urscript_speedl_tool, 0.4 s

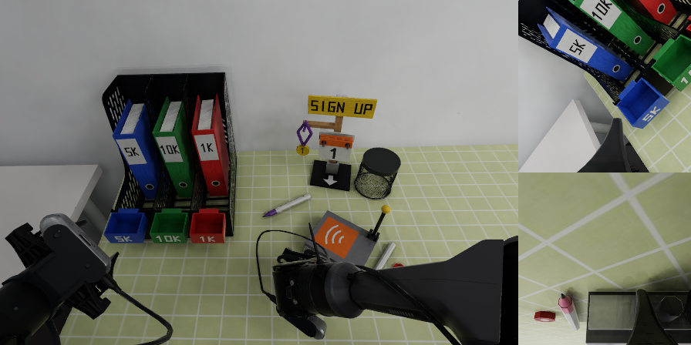R 106 572 246, 35 82 46, -80 0 60, 32. L -263 381 211, 1 54 84, 59 68 -44, 59. Camera 591, -3 74 67, 100 5 0

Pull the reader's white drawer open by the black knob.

speedl(in_tool([0.000, -0.001, 0.000, 0.00, 0.00, -0.01]), a=5) # right
rq_move(222) # right
speedl(in_tool([0.000, 0.000, 0.000, 0.00, 0.00, 0.00]), a=5) # left
rq_move(104) # left
